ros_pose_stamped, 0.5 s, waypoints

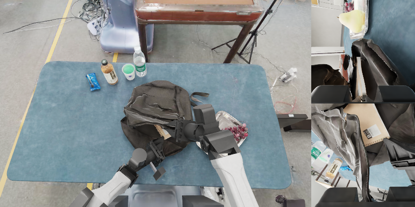R 370 -52 259, 35 50 -79, -94 17 -31, 10. L 363 -38 69, 50 -79 -35, -27 24 -93, 7. Camera 200 -17 885, 39 1 -92, -1 -100 -1
right_pose: {position: {x: 0.3704, y: -0.0520, z: 0.2585}, orientation: {x: -0.643, y: 0.696, z: 0.066, w: 0.314}}
right_gripper: {position: 0.0105}
left_pose: {position: {x: 0.3625, y: -0.0385, z: 0.0693}, orientation: {x: -0.266, y: 0.778, z: -0.554, w: 0.131}}
left_gripper: {position: 0.0070}

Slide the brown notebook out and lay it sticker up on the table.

right_pose: {position: {x: 0.3700, y: -0.0519, z: 0.2584}, orientation: {x: -0.646, y: 0.693, z: 0.064, w: 0.315}}
right_gripper: {position: 0.0000}
left_pose: {position: {x: 0.3624, y: -0.0390, z: 0.0682}, orientation: {x: -0.265, y: 0.779, z: -0.554, w: 0.125}}
left_gripper: {position: 0.0000}
